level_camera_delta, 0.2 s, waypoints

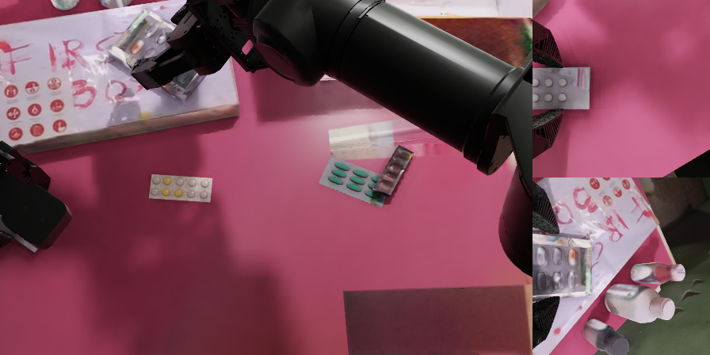R -141 792 444, -56 77 32, 54 5 84, 72. L -302 836 230, 1 100 -2, -55 -1 -83, 50. Camera 856, 0 95 32, 100 0 0

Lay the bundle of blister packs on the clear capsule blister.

R500477504501500501501 L502480502501500499494
